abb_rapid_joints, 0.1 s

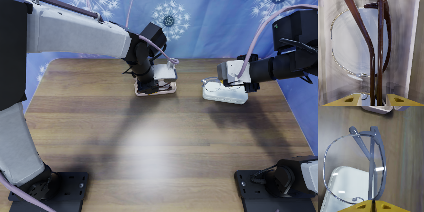R joints 7 74 44 -29 -28 -90, 290 -196 123, 39 53 -76, 85 10 51, 1. L joints -39 117 78 -35 4 42, 331 33 28, 18 -21 -96, -98 -17 -14, 17. Camera -14 12 498, 48 -1 -87, -1 -100 0
T_ROB_R: MoveAbsJ [6.8,73.9,43.6,-29.2,-27.8,-90.1], vmax, fine, tool0;
T_ROB_R: g_MoveTo 1.1;
T_ROB_L: MoveAbsJ [-38.9,116.6,77.6,-35.4,3.5,41.9], vmax, fine, tool0;
T_ROB_L: g_MoveTo 17.2;

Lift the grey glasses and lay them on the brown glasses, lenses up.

T_ROB_R: g_MoveTo 0.0;
T_ROB_L: MoveAbsJ [-39.8,113.4,77.4,-36.3,4.3,42.2], vmax, fine, tool0;
T_ROB_L: g_MoveTo 17.0;
